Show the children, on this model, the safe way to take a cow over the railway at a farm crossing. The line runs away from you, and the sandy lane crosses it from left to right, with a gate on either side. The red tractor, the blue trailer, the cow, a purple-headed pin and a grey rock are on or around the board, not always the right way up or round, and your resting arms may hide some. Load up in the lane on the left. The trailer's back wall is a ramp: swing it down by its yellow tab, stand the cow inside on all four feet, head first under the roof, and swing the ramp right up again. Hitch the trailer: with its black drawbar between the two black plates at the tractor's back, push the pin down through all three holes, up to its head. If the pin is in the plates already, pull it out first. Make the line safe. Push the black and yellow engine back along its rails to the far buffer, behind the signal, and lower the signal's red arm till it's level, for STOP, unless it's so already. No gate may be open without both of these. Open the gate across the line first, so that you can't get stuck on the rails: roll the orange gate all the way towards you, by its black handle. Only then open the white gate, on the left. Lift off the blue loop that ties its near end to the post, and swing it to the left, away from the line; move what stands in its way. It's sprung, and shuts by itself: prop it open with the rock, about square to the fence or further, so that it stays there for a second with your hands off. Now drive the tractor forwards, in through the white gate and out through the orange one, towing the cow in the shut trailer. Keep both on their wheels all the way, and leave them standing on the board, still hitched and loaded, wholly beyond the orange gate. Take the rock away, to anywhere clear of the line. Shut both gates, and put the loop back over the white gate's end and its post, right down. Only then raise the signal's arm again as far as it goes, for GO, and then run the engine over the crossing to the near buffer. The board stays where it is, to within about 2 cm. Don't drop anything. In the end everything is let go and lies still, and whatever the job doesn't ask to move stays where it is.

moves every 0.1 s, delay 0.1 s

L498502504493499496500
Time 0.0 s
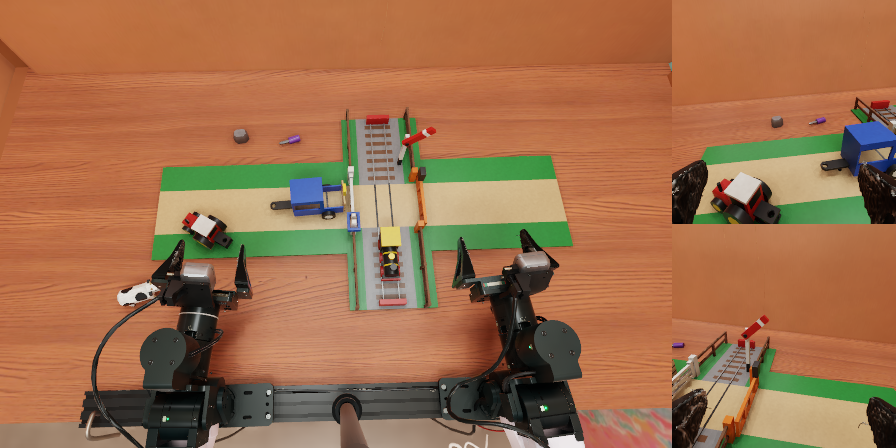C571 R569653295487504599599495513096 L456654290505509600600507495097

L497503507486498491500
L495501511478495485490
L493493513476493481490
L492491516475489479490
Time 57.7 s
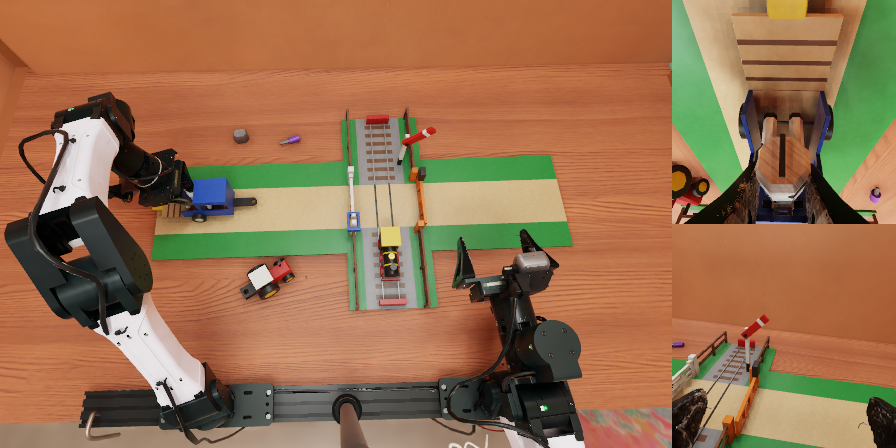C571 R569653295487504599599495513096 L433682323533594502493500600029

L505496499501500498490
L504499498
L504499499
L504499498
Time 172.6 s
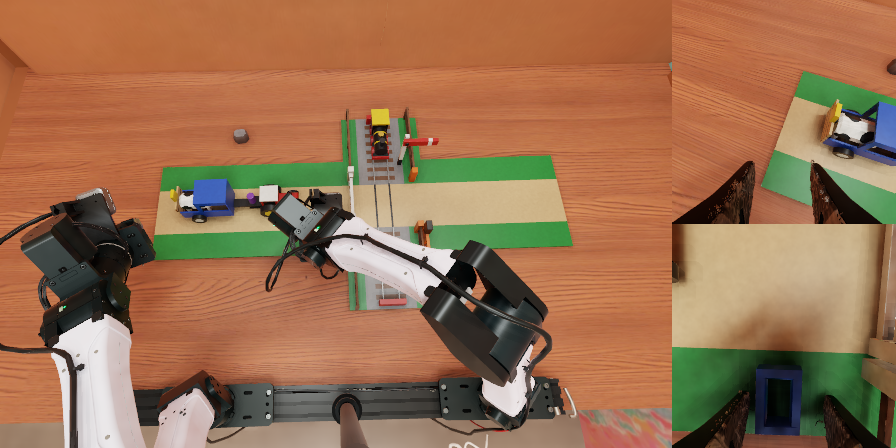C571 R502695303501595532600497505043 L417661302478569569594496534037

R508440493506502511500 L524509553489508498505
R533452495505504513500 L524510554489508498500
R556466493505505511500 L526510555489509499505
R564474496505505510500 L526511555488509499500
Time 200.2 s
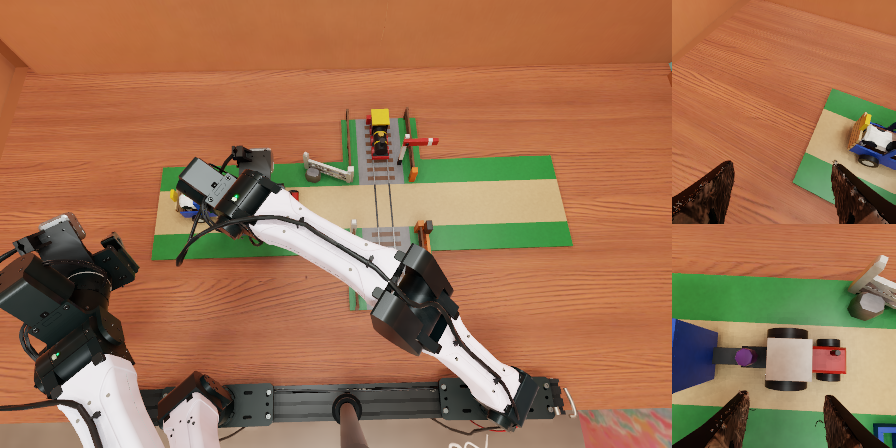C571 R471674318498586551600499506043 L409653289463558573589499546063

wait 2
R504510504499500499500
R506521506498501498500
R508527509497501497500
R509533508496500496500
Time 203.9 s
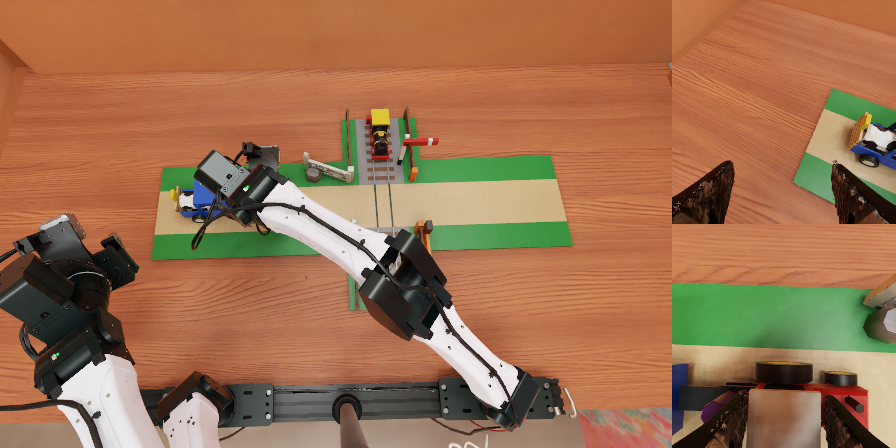C571 R472685326497587550600500505043 L409653289463558573589499546063

R499498497
R499496498
R500495499
R500495500
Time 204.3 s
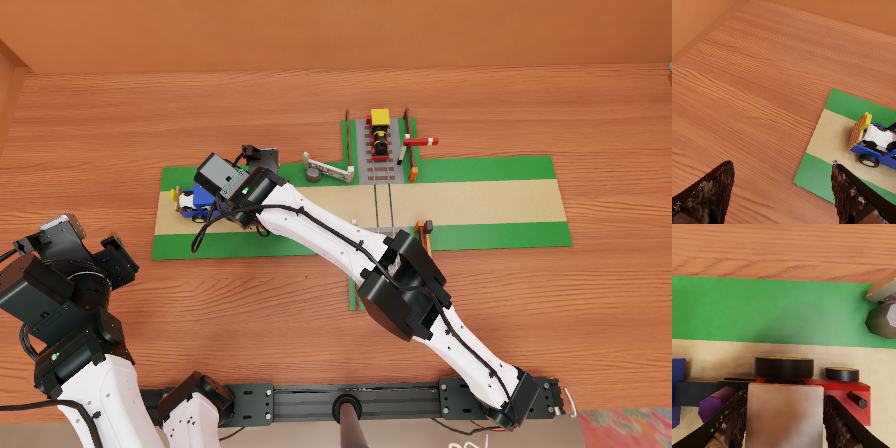C571 R472686325498587549600499506043 L409653289463558573589499546063

R500495500
R499495500
R499494500
R499494500501500501486
R499494500501500501486
R500494501501501501493
R500495501501501501493
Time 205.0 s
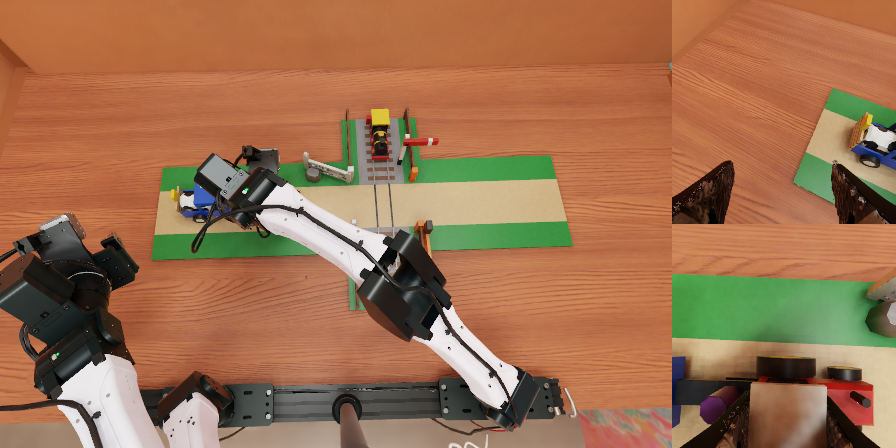C571 R472686325498587549600499506037 L409653289463558573589499546063

R500494501501500501493
R513491504503505502490
R527487507505510502490
R539490506503513502490
R545493506503514502490
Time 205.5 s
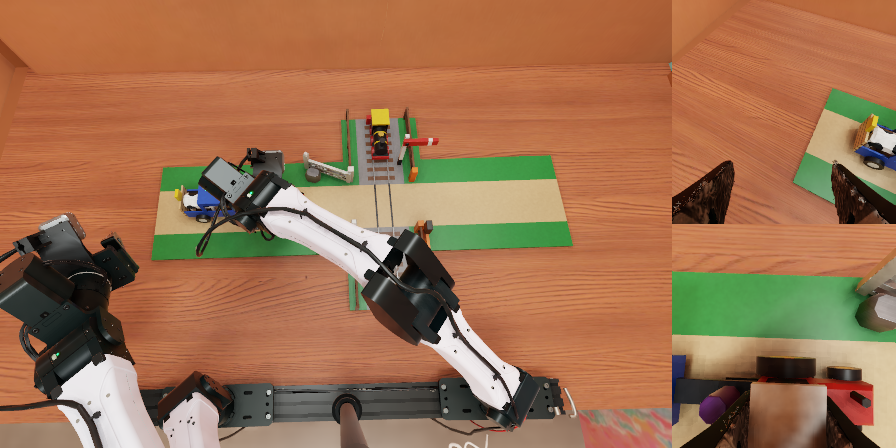C571 R475686324499587550600499504037 L409653289463558573589499546063

R548495506501510502490
R549497504500506502490
R548497504500501502490
R548498503500497502490
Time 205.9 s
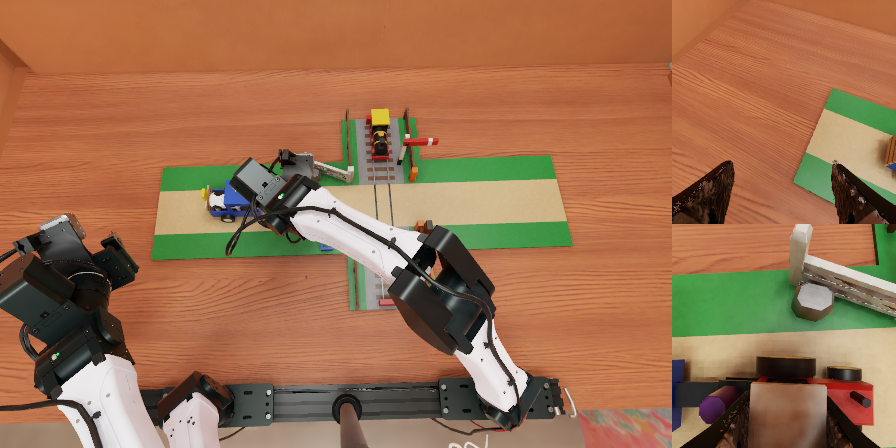C571 R489686323502587550600500497037 L409653289463558573589499546063

R533498504500497501490
R534499505499496500490
R536498505500494500490
R545499505500496500490
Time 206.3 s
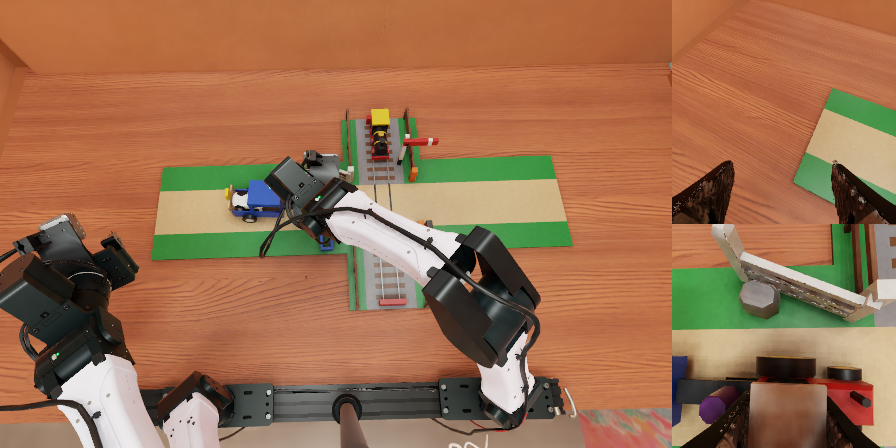C571 R500686323498587550600501502037 L409653289463558573589499546063

R551499506
R549499506
R548499506
R547499506
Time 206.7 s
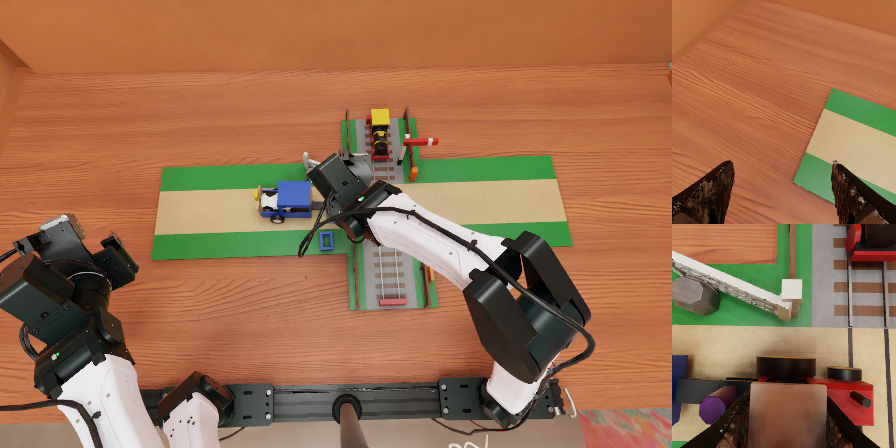C571 R515686324498587550600500504037 L409653289463558573589499546063

R547499505
R547500505
R546500504
R546500504
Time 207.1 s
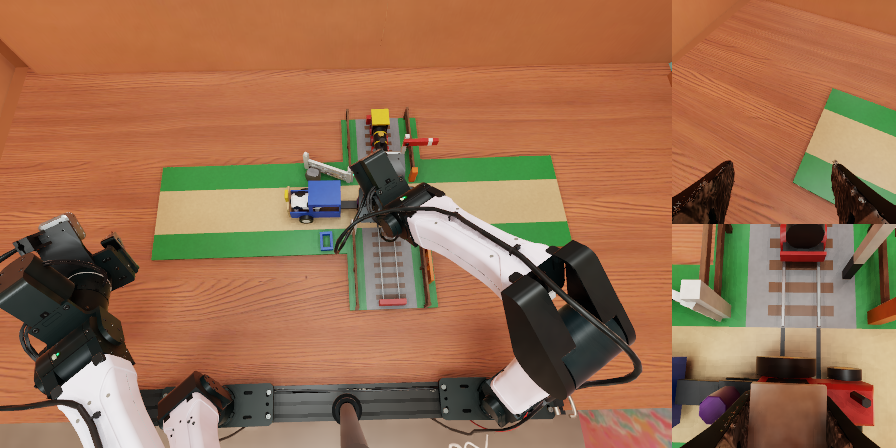C571 R530686325498587550600500503037 L409653289463558573589499546063

R546500503
R545500503501498500490
R545500503
R545500503
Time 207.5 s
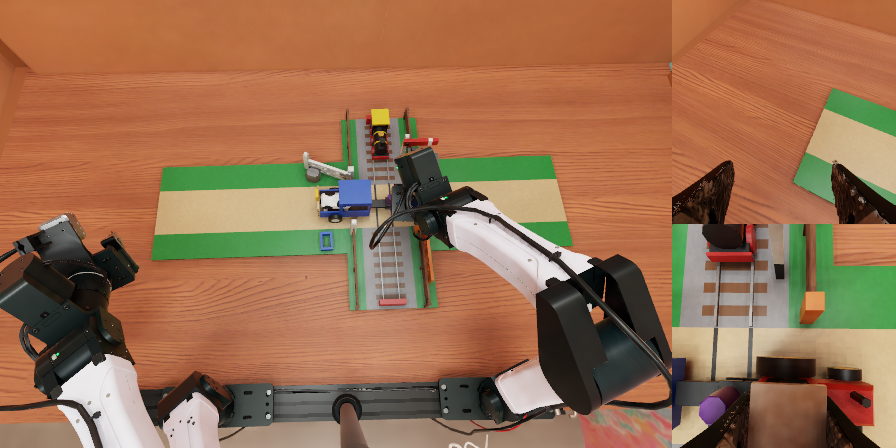C571 R545686326498587550600500503037 L409653289463558573589499546063

R545500503
R544500502
R543500502
R543500502
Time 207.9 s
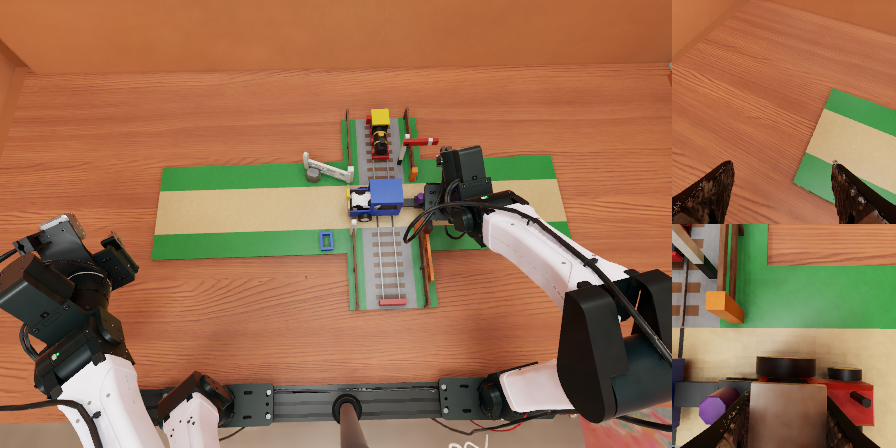C571 R561686326499587550600499502037 L409653289463558573589499546063

R543499502501498501490
R542500505
R541500509500497500490
R528500509
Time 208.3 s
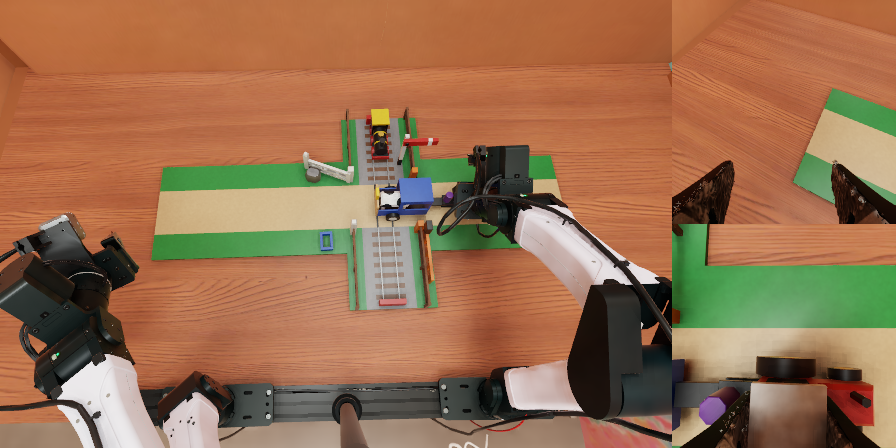C571 R573686327500587550600499502037 L409653289463558573589499546063

R530499509
R535499509
R530499508
R533499508
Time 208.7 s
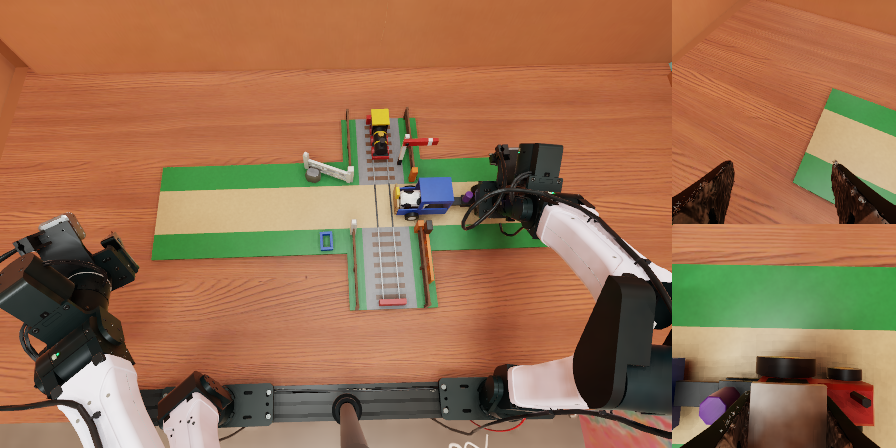C571 R583686328499587549600499504037 L409653289463558573589499546063

R535499508
R531499508
R532499508
R533499508
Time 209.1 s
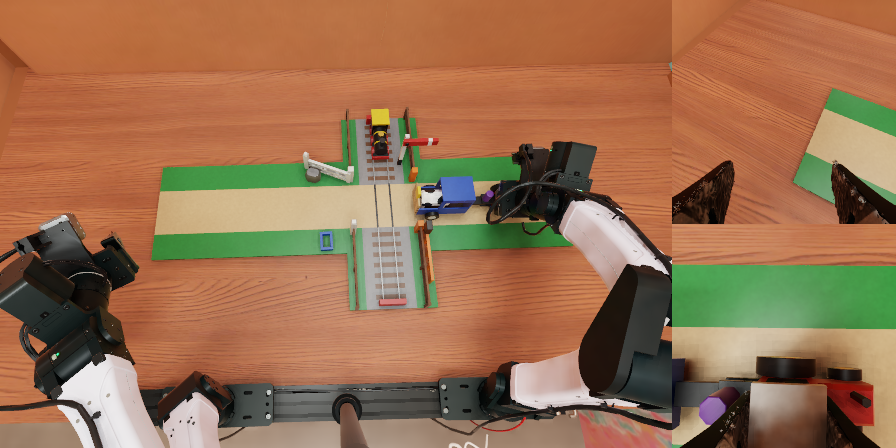C571 R595686328499587549600499503037 L409653289463558573589499546063

R528499508
R529498507
R526498507
R525498507
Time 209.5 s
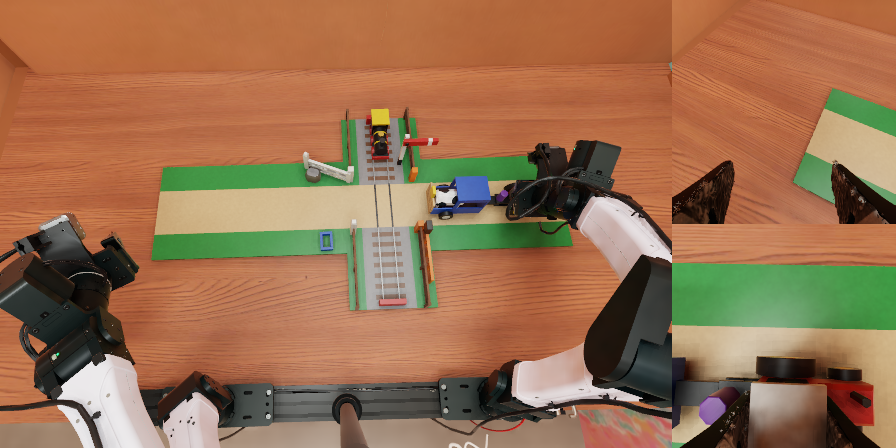C571 R602686329498587549600499504037 L409653289463558573589499546063

R523498507
R520497507
R520497507
R520497507
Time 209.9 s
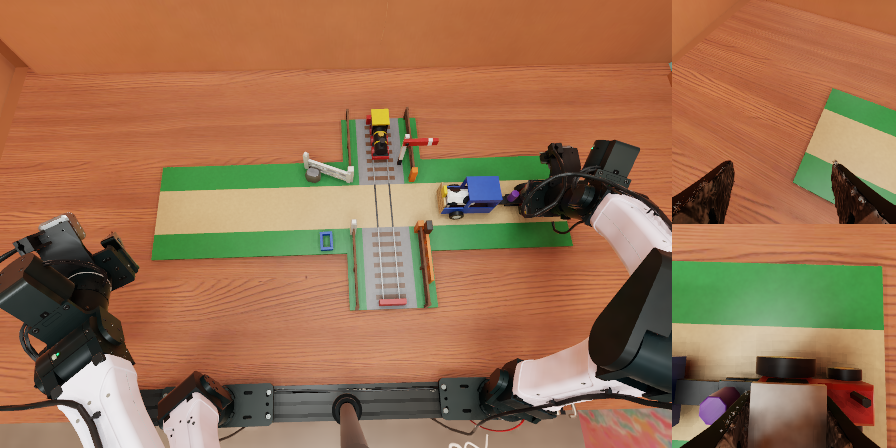C571 R608686329498587549600500505037 L409653289463558573589499546063

R518497507
R514497507
R511497507
R507499506
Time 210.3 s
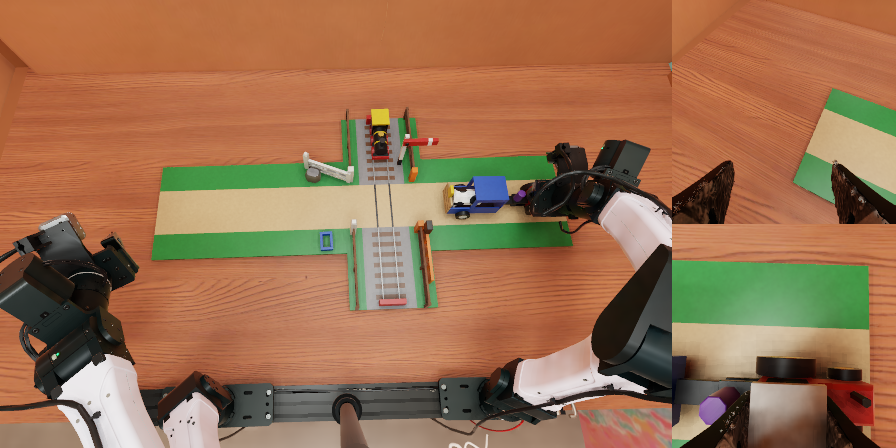C571 R610686329498587549600500505037 L409653289463558573589499546063

R505501505
R501503503500500501490
R501503502
R501503503
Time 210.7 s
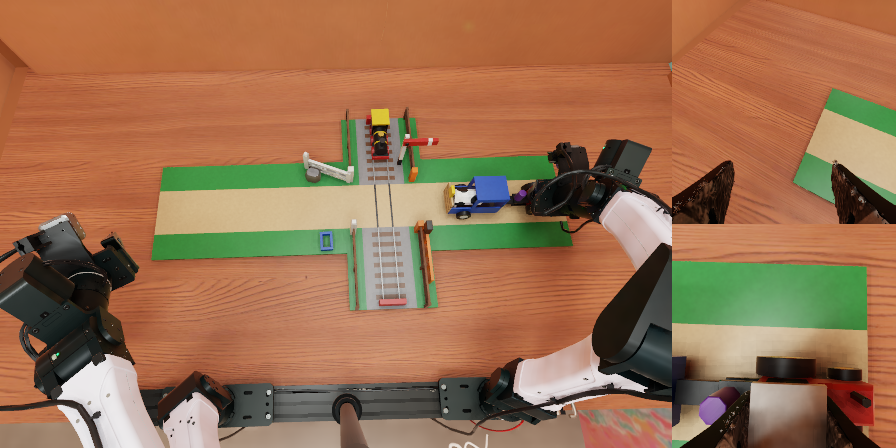C571 R611686329498587549600500505037 L409653289463558573589499546063

R501503502
R501503502
R501503502
R501503502
R501503502
R501503502
R501503502
R500503501
R500503501
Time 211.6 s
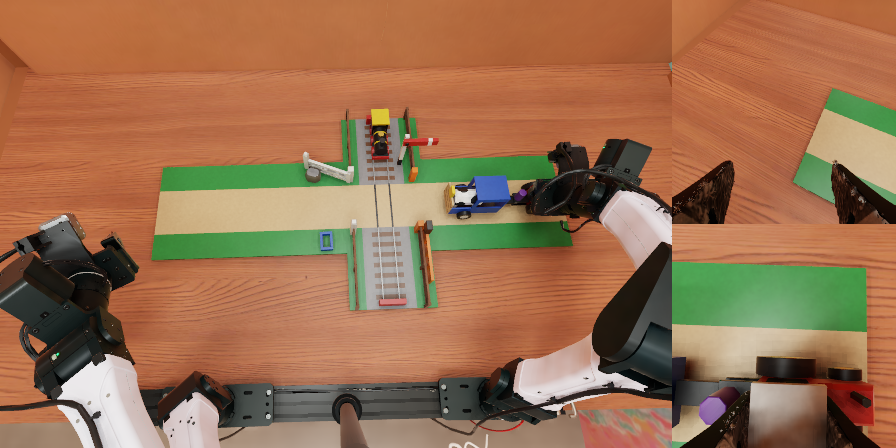C571 R611686329498587549600499506037 L409653289463558573589499546063

R500502500
R500502500
R500501499500500500514 L514504508498504498500
R500500499500500500507 L527509515495508496500
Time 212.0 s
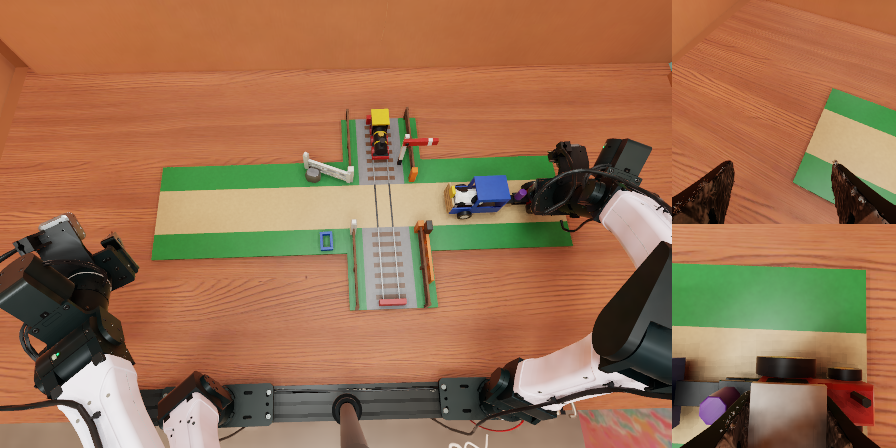C571 R611686330498587549600500506039 L409653289463558572589499546063

R504484497502501499500 L544514524492513494500
R507467496505502499500 L551517530490515493500
R504462484504502499500 L555514534489516494500
R500458476504502499500 L555510536489515496500
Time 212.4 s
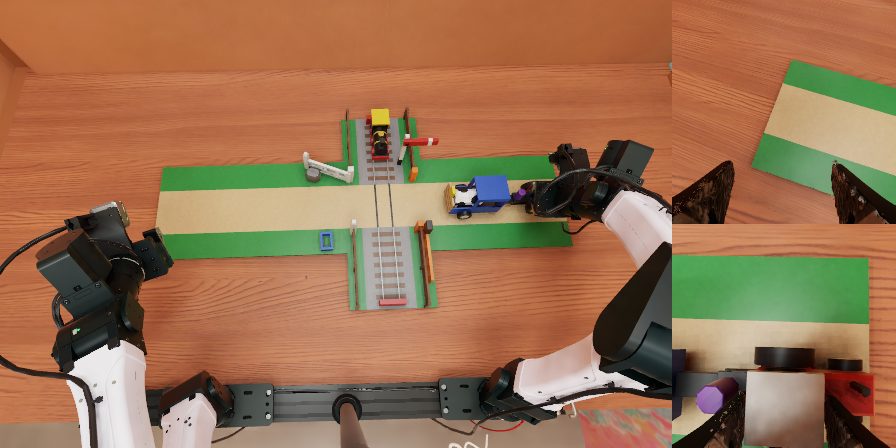C571 R611686327497588547600501505044 L425662296481569570595495530063

R493451470511505497500 L554506538490515497500
R486451463517508495500 L554508538490515498500
R481452454522512496500 L556509538489515499495
R482451451526516498500 L558510538488515500495
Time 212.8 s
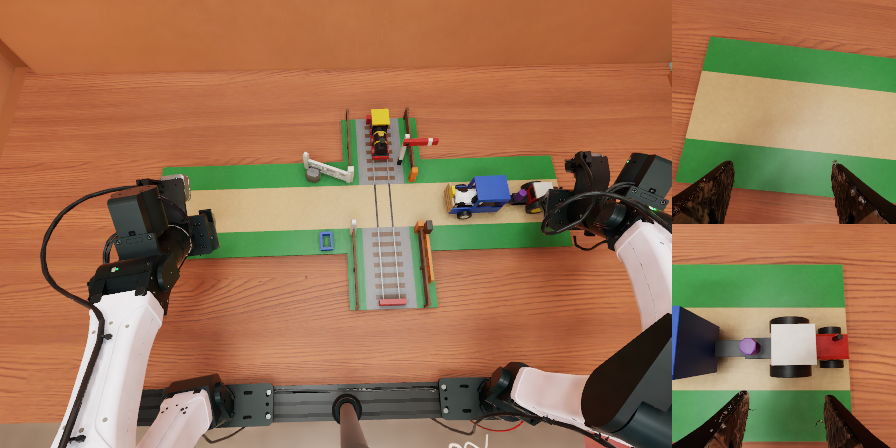C571 R609672317502582557600497500044 L445668307499580560599494510062

R483453448527517500500 L558510539489516501500
R483455448527517502500 L558510540489516501500
R489471466519512503500 L560511540489517503500
R494490483509508504500 L562511541489518503500
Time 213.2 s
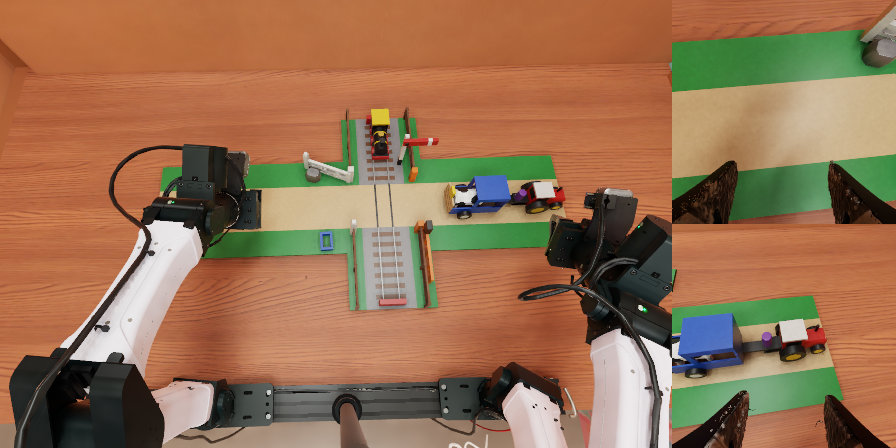C571 R604654302515560578599495485044 L465675317509590543599494491059

R498505493501505505500 L562512540491518504500
R499509494499503504500 L560514540492519505500
R499508495499503502500 L549518538497515504500
R499507495499502502500 L537522538501510503500
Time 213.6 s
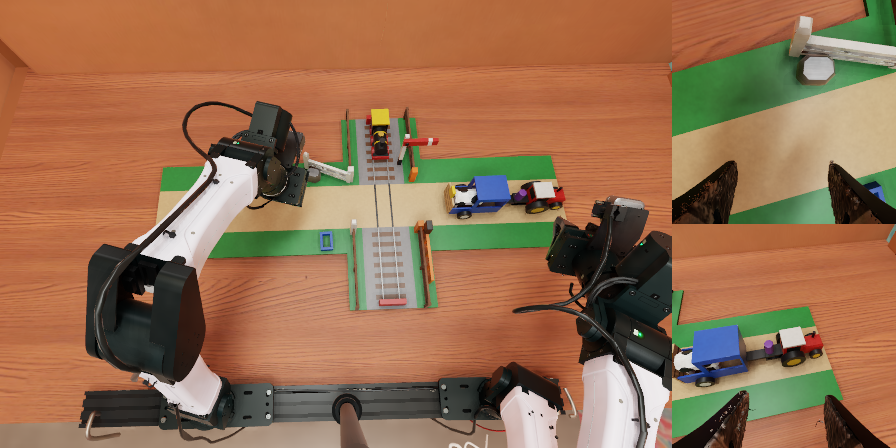C571 R603652300516557581598499481044 L484681329512595528596495474059

R499507495 L520515525502506502500
R499507495 L512505517503503502500
R499507495 L508497511504503501500
R499507495 L508496511504503500500
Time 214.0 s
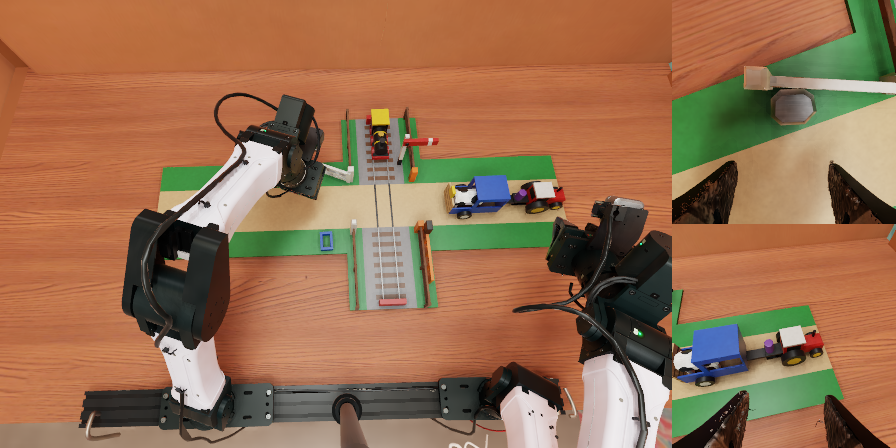C571 R603652300516557580598499481044 L489687334512596526595497469059

R499504496 L508497509503503500500
R500501497 L508497508503503500500
R501499498 L508497508503503500500
L508497508503502500500
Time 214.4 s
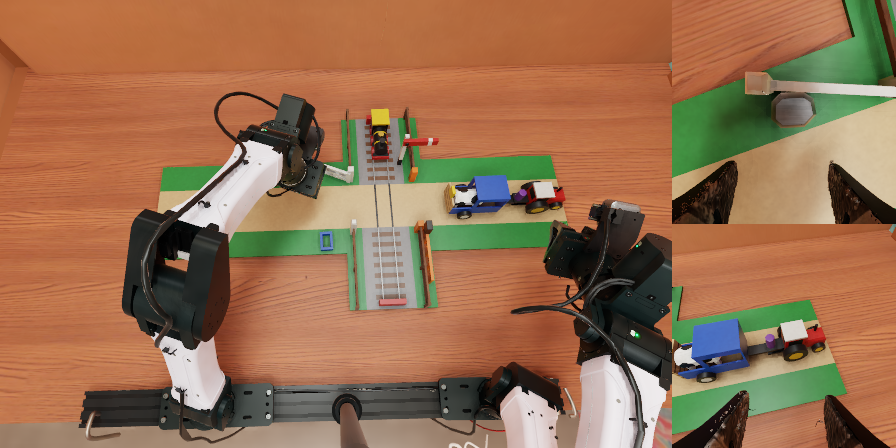C571 R603654299516558580598500480044 L489686335512596526595497469059

L508497508503502500500
L508497508503502500500
L508497508503502500500
L508497508503502500500
L507498507502502500500
L504500505
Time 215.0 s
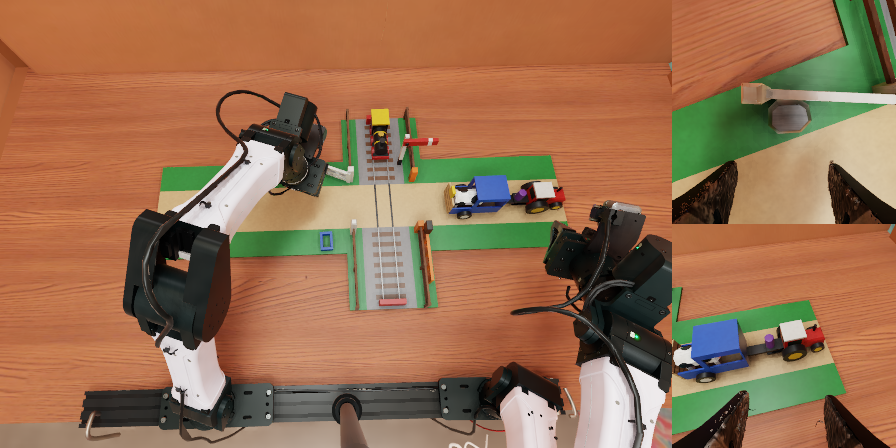C571 R603654299516558580598500480044 L490685336512595528595497468059

L501502502
L501503501
L501502501
L500502501
L501502501
L501502501
L500502501
L500502501
L501502501
L501502501
L501502501
L503507506501502501500
L506511511502503501500
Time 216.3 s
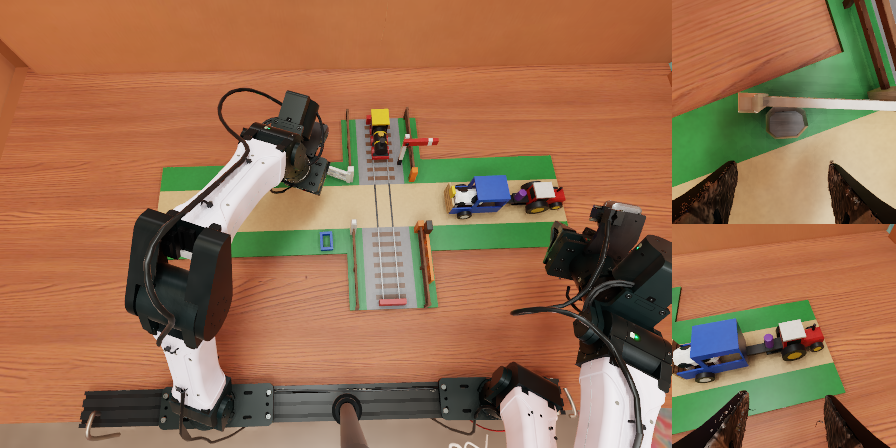C571 R603654299517558580598500479044 L491685337512595529595497468059

L507517513501504501500
L507519512501504501500
L505518510501503501500
L504517507
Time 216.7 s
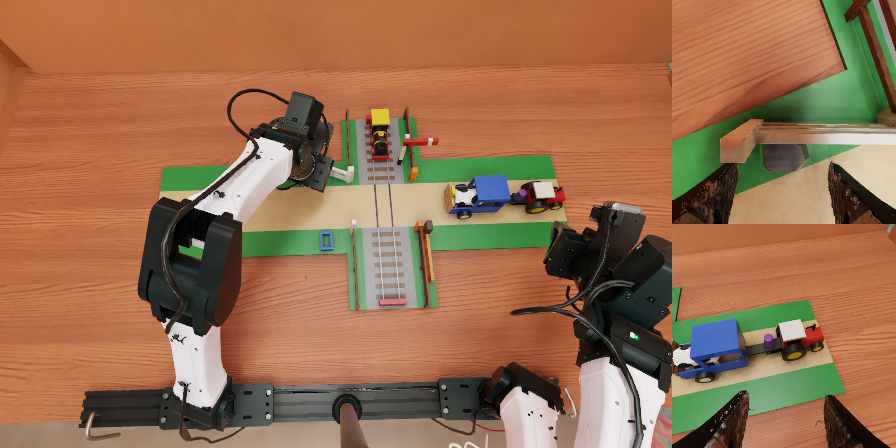C571 R603654299517558580598500479044 L493690341513594531594499465059

L503514505
L502512505
L501507503
L501504502
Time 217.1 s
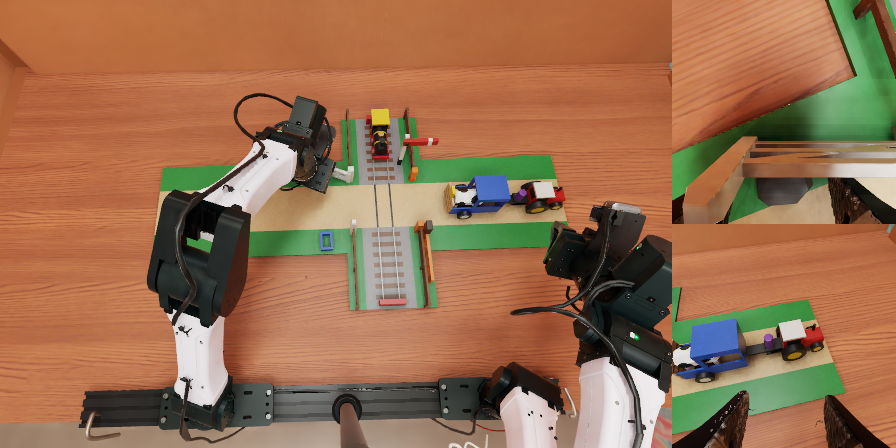C571 R603654299517558580598500479044 L493695343513594531593499464059

hold
hold
L500501501500500500467
L500501501500501500467
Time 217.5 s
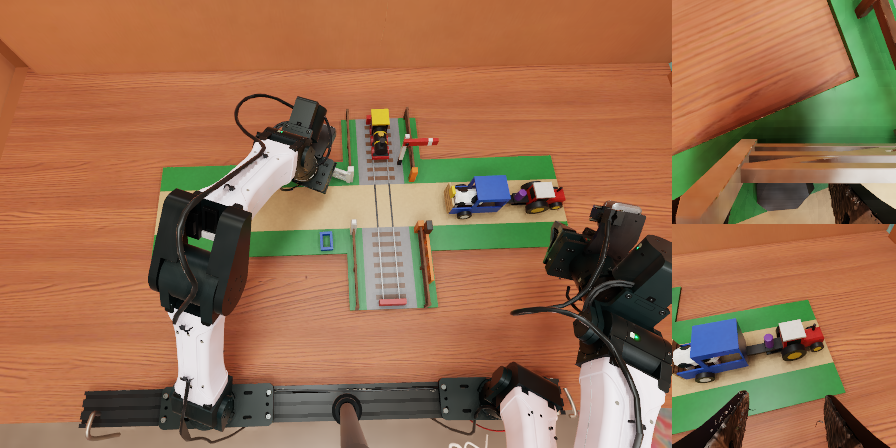C571 R603654299517558580598500479044 L494695343513594531593499464059

L500501501500501500484
L500501501500500500492
L500501501500500500492
L500501501500500500492
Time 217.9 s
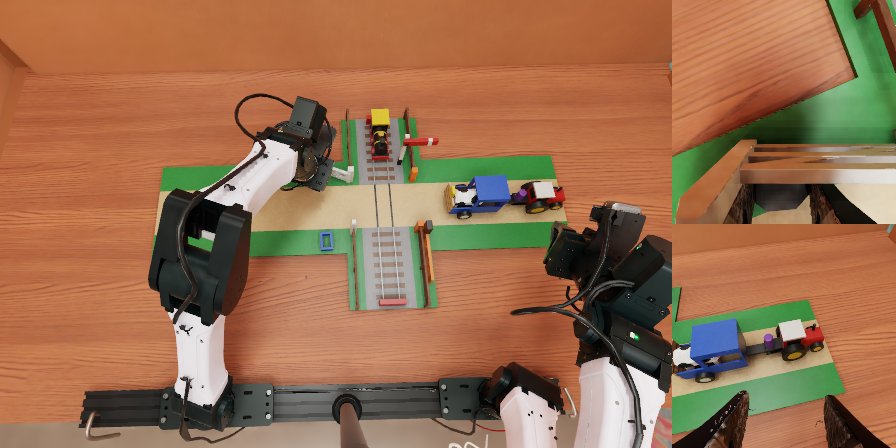C571 R603654299517558580598500479044 L494695343513594531593499463034

L495491501500500498490
L489481502501499496490
L480485496499499497490
L471489491497499498490
L463488493499499498490
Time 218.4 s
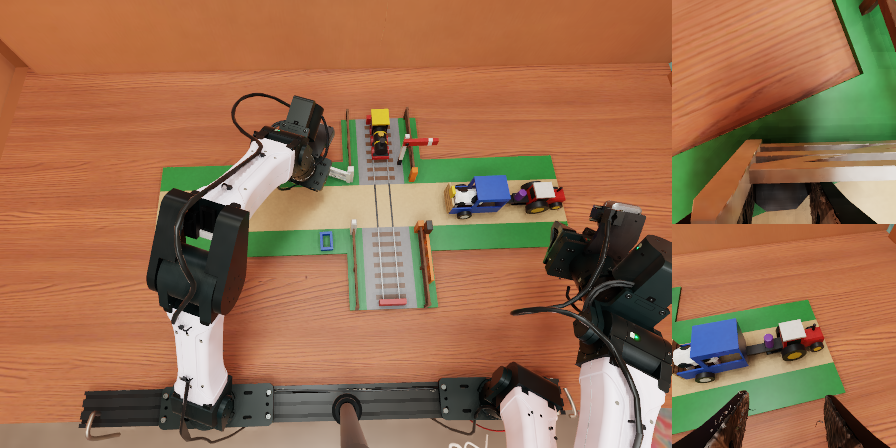C571 R603654299517558580598500479044 L491695343513595529593498463034

L462487495
L463481501503501497490
L466475508505501497490
L473483513503502497490
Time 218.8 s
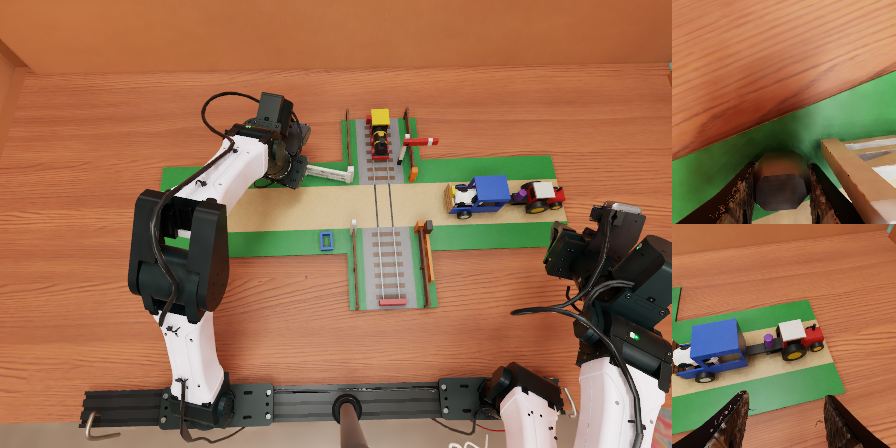C571 R603654299517558580598500479044 L479695344512595529594498466034

L481491519501502497490
L489491528501502497490
L493498531500502497490
L494505524499502497490
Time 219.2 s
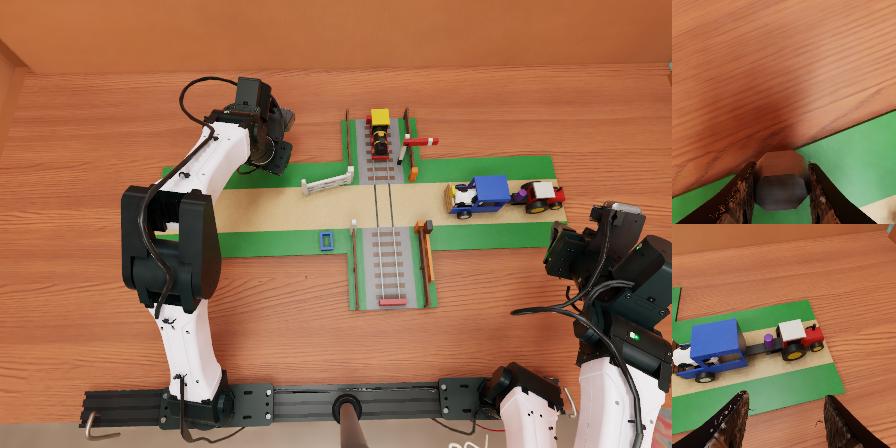C571 R603654299517558580598500479044 L473692351512595530594499465034

L495505522500501497490
L496509510499501497490
L497511501498500497490
L497513495497500497490
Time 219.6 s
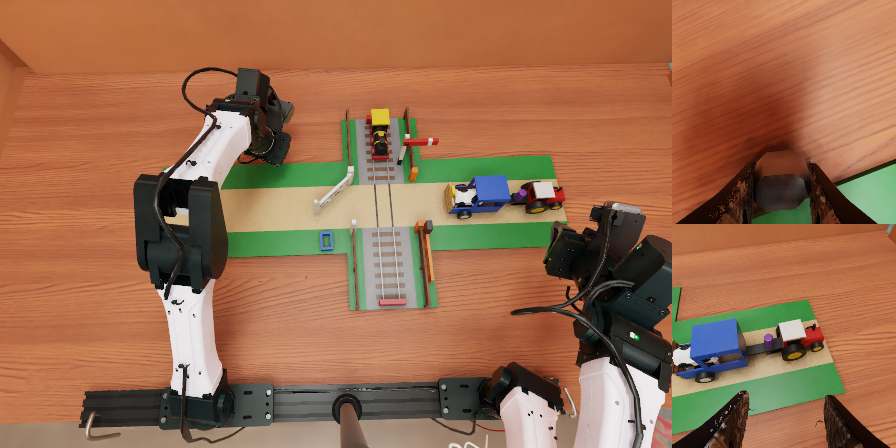C571 R603654299517558580598500479044 L472696357512595529593499464034

L497512495498500497490
L497512494497500497490
L497512492496500497490
L500504495498500499490
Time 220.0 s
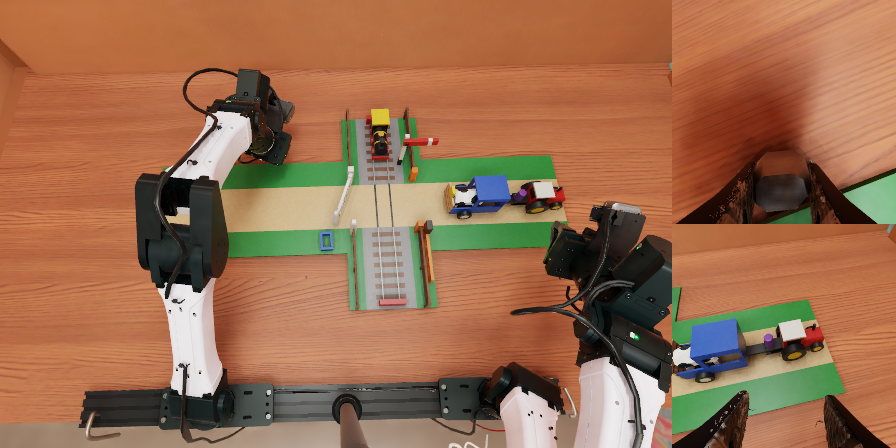C571 R603654299517558580598500479044 L472696358513594530593499464034

L503496500501500500490
L503497500
L501497500
L501497500
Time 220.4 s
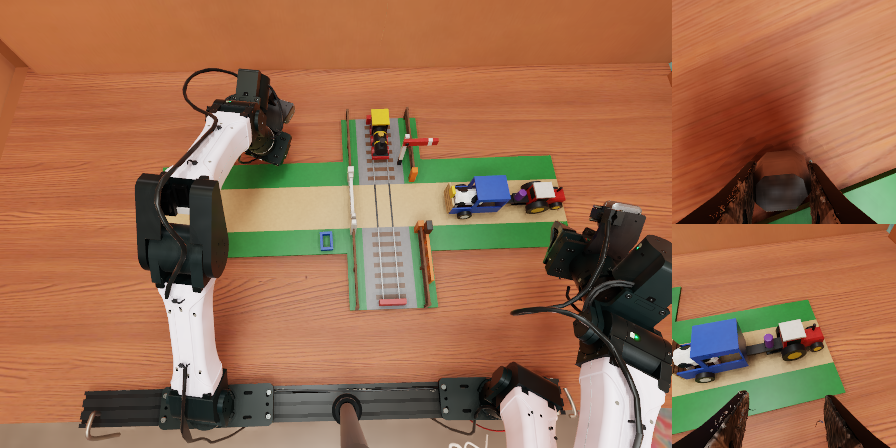C571 R603654299517558580598500479044 L472696358513594530593499464034

L501497500
L501497500
L501497500
L501497500
L501497500
L501497500
L501498500
L500498500
L500498500
L500498499
L500498499
L500498499
L500498499
L500498499
L500498499
L500498499
hold
hold
L499498499
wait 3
R492502503495492497500 L500499500500500500522
R483505505490484494500 L500500500500500500522
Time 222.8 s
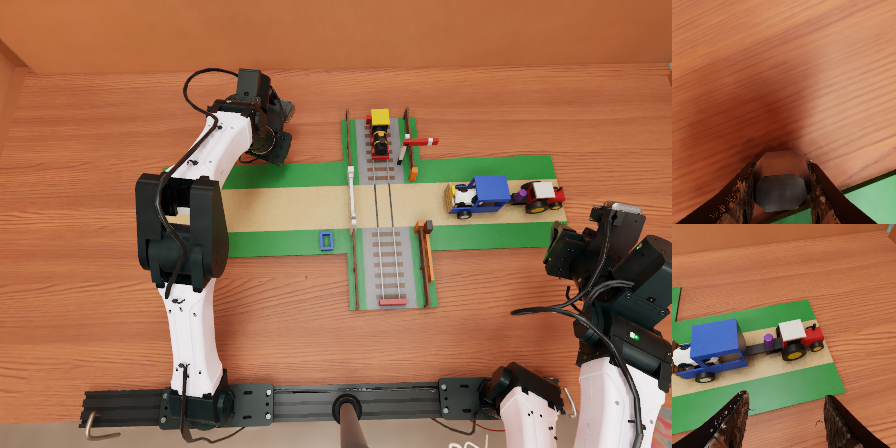C571 R603654298516559579598500479044 L472696358513594531593499464037

R474503510485472489500 L493491493499499500514
R467496517485462485500 L486482485498499501500
R464492520487455483500 L486469480498499499500
R461494520487451483500 L490459480500499497500
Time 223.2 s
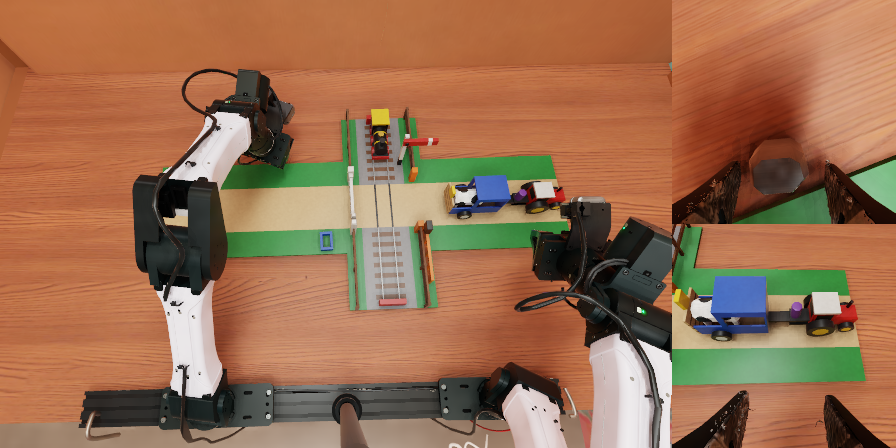C571 R595661298502575566600494504044 L472694355512595529593499464054

R460495520489448485500 L476460474506492497500
R460495521491446487500 L462468465509485497500
R460497520493445489495 L453475456510481497500
R459497521495444492495 L450479453510479497500
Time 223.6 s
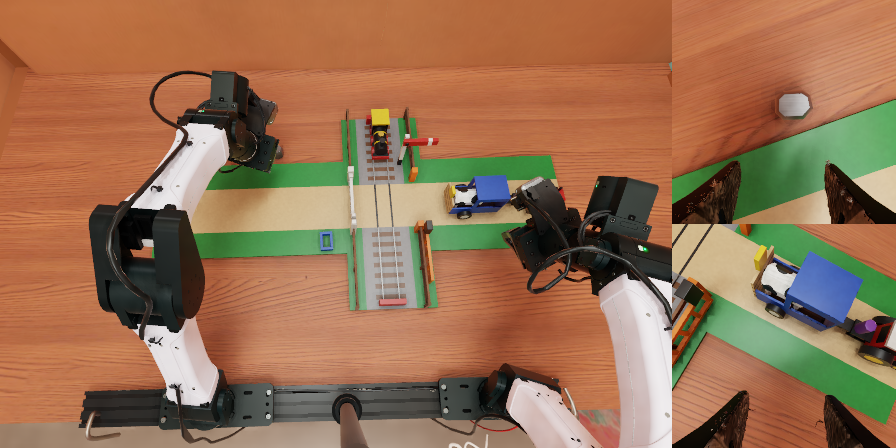C571 R584663301482588545584490553042 L465681347512591539596500472054

R458498520496443495500 L452482451510479497500
R457499520497443497500 L452483451510480497500
R456501520498443501500 L452483452510480498500
R455504520498443503500 L452483453510480499500
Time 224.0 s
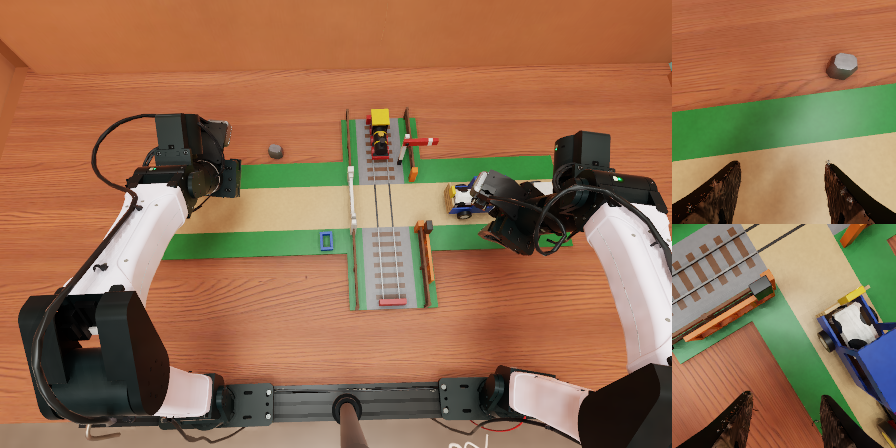C571 R572666304468593518544498590039 L450673331505584554600499493054

R458513518501455505500 L453483453510481500500
R460523515504466506500 L453483453511481500500
R473516509504480505500 L452483453511481501500
R483507505503488504500 L452484453510482502500
